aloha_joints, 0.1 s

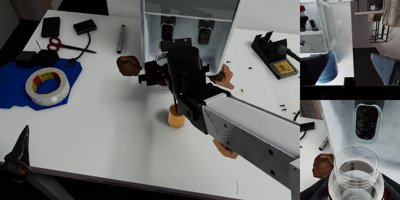R joints 35 131 95 10 11 8, 536 41 116, 83 36 -42, 38 -92 -4, 61. L joints 2 4 5 0 1 5, 244 303 200, 100 -3 0, 3 100 6, 88. Camera 70 -3 611, 56 11 -82, 19 -98 0
[0.039, 0.063, 0.081, 0.008, 0.024, 0.085, 1.00, 0.605, 2.281, 1.650, 0.180, 0.195, 0.131, 0.69]

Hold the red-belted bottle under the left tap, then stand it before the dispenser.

[0.039, 0.063, 0.081, 0.008, 0.024, 0.085, 1.00, 0.595, 2.315, 1.729, 0.121, 0.179, 0.136, 0.22]
